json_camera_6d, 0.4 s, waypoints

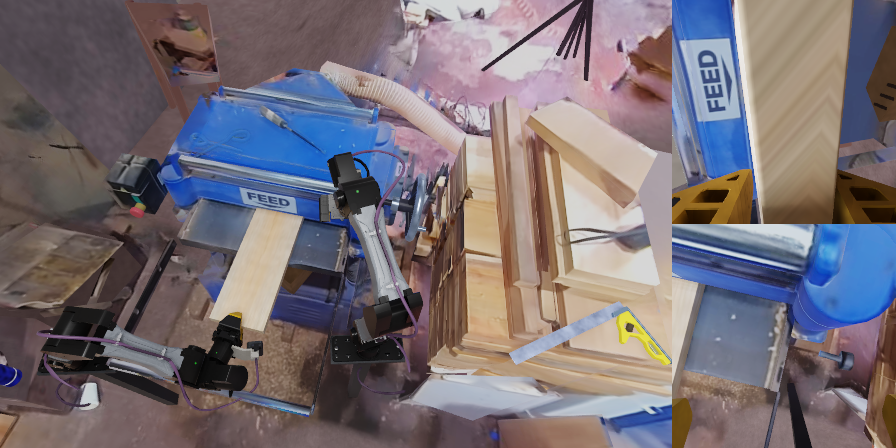R 32 -32 997, -1 10 100, 100 -3 1, 93. L -269 266 1066, 27 -65 71, -10 72 69, 33. Camera 1894, 2 -54 -84
{"right": {"position": [0.032, -0.032, 0.997], "rotation": [-0.029, -0.995, 0.098, 1.000, -0.028, 0.012], "gripper": 0.093}, "left": {"position": [-0.269, 0.266, 1.066], "rotation": [0.957, 0.260, -0.128, -0.103, 0.718, 0.689], "gripper": 0.033}}

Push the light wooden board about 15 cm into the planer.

{"right": {"position": [0.032, -0.032, 0.997], "rotation": [-0.029, -0.995, 0.097, 1.000, -0.028, 0.012], "gripper": 0.093}, "left": {"position": [-0.255, 0.226, 1.085], "rotation": [0.953, 0.260, -0.156, -0.098, 0.752, 0.652], "gripper": 0.028}}
